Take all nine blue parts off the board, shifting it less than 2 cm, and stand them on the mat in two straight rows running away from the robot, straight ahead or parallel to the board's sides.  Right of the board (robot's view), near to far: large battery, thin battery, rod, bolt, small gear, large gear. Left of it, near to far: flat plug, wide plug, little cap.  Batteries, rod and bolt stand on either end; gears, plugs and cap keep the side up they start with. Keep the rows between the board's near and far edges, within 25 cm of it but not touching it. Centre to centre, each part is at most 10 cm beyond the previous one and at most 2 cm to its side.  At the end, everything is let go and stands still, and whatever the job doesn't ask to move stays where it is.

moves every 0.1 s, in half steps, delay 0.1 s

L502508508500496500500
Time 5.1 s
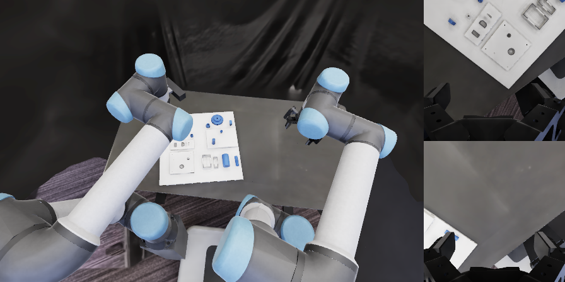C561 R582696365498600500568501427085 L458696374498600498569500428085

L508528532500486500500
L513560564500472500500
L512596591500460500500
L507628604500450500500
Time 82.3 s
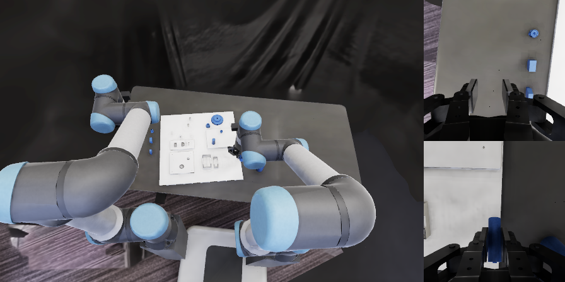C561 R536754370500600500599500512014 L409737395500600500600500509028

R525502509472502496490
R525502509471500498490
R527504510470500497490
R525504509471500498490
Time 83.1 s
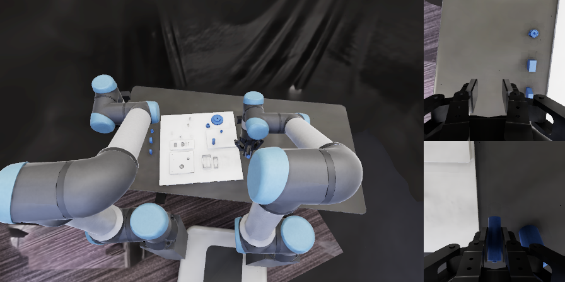C561 R545754373503593465599501511014 L409737395500600500600500509028

R527506508470502497490
R525506509472500496490
R525504509471500498490
R527506508470500497490
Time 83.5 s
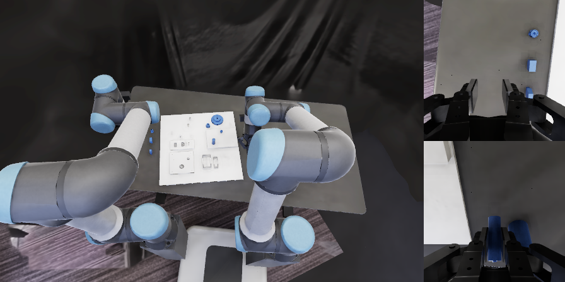C561 R549755374505586449599500510014 L409737395500600500600500509028

R525506509471500498490
R525506509472500496490
R526506507470502497490
R525506509472502496490
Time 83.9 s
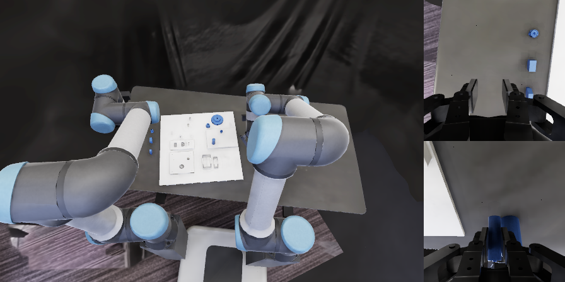C561 R553755376506576435599501510014 L409737395500600500600500509028

R524512506471502495490
R523516508468500496490
R521514507471500498490
R513520505485500499490
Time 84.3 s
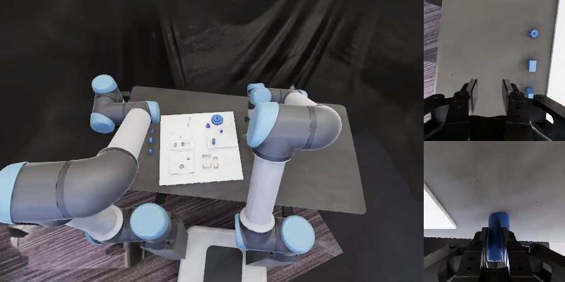C561 R557757377507562422600500509014 L409737395500600500600500509028

R508526502494500499490
R506530501
R504524500
R504520500
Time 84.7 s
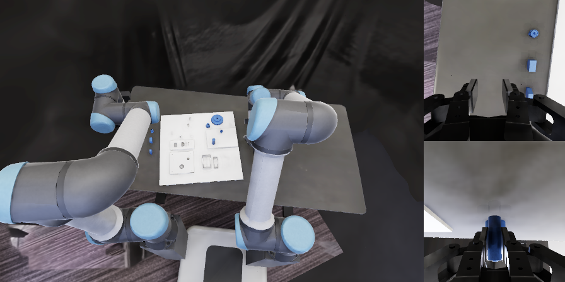C561 R558761377508558419600500509014 L409737395500600500600500509028

R503516499
R503514499
R503508499
R503506499
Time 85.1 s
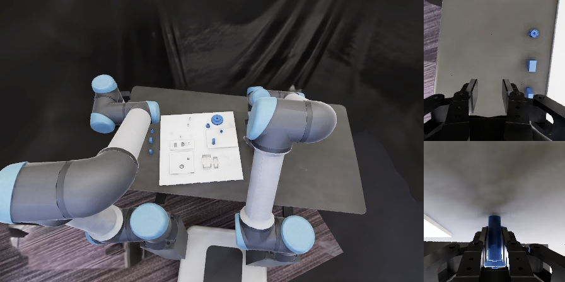C561 R558763378508558419600500509014 L409737395500600500600500509028

R501504498
R501504498
R501504498
hold
R501502498498500499515
R501502498498500499515
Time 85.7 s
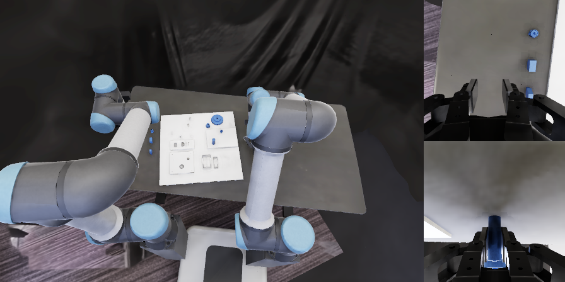C561 R558763377508558419600500509014 L409737395500600500600500509028

R502496501515500501515
R501490503530500503506
R501484503543500505500
R499482502543500505500
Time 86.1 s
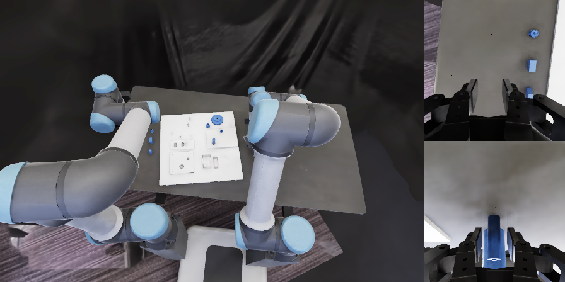C561 R559763378507567426600500509029 L409737395500600500600500509028

R501480503543500505500
R500478504544500503500
R500478504544500503500
R498478504544500503500
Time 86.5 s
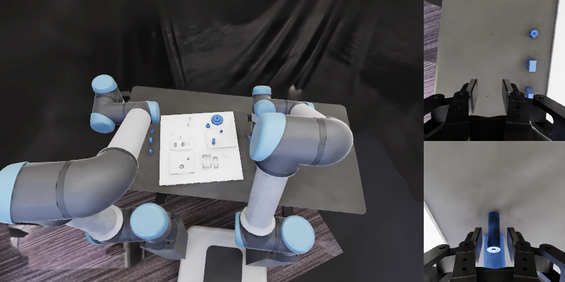C561 R559760378505584446600500510029 L409737395500600500600500509028

R501478503544502503500
R501478503544502503500
R501478503543500505500
R500478504543500505500
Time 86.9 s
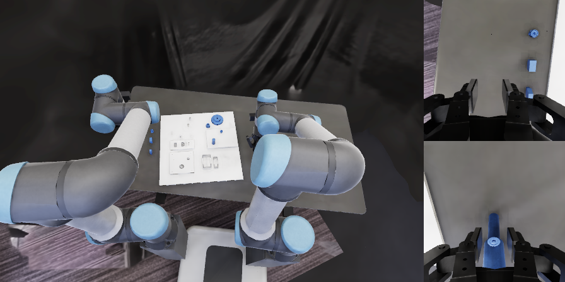C561 R559756379503596471600500509029 L409737395500600500600500509028

R500478504545500504500
R500478504545500504500
R499486502529500502500
R500492500511500501500
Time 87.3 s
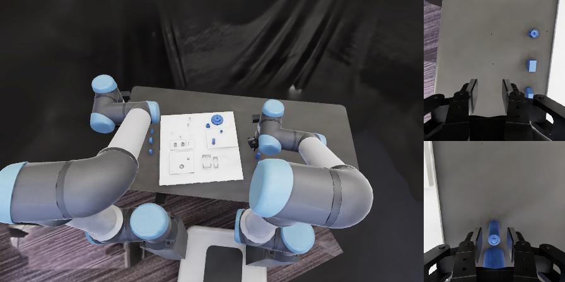C561 R559753379500600498600500509029 L409737395500600500600500509028

hold
hold
R499496502
R499496502
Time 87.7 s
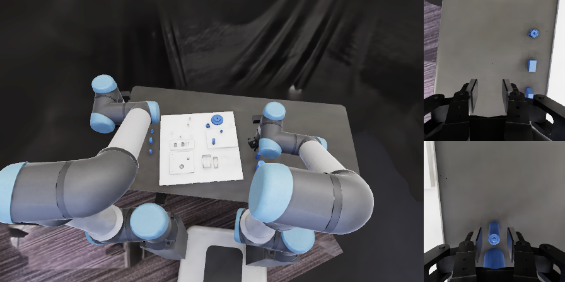C561 R559753379500600500600500509029 L409737395500600500600500509028

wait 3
R482498513
R431492540
R359490567
R293492574
R261500559
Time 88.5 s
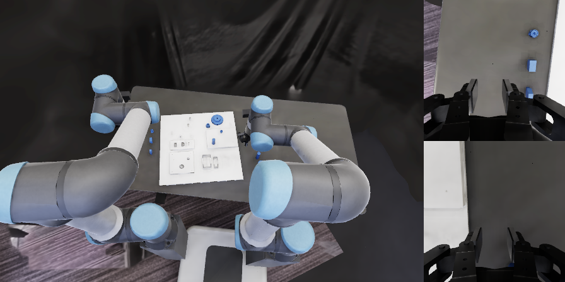C561 R543751387500600500600500509029 L409737395500600500600500509028

R270506534
R334508512
R420508500
R481506497
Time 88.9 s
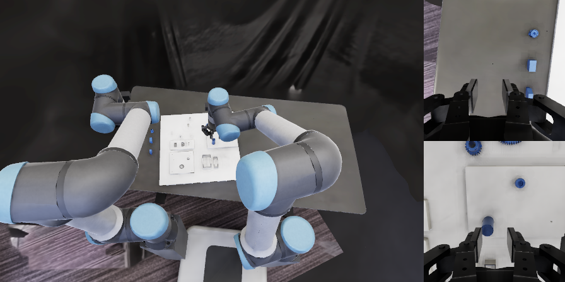C561 R507751394500600500600500509029 L409737395500600500600500509028

R501504498
R501504498
R501504498
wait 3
R500512500
R500522500
R500530500
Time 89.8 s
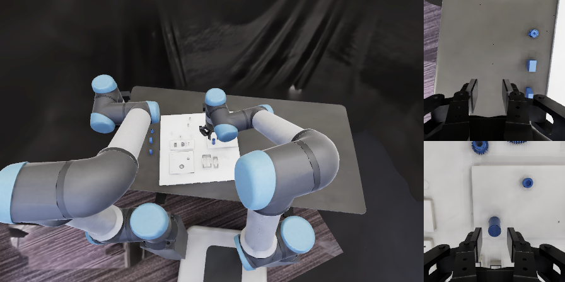C561 R506752393500600500600500509029 L409737395500600500600500509028

R500528500
R500520500
R500516500
R500514500
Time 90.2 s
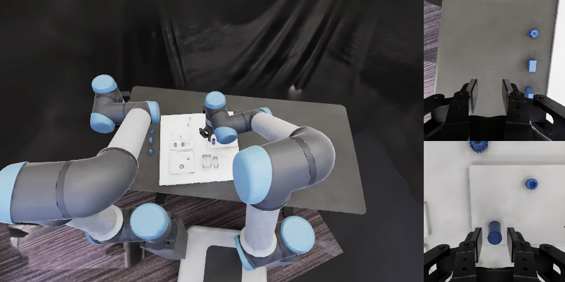C561 R506756394500600500600500509029 L409737395500600500600500509028

R500514500
R501510498
R501506498
hold
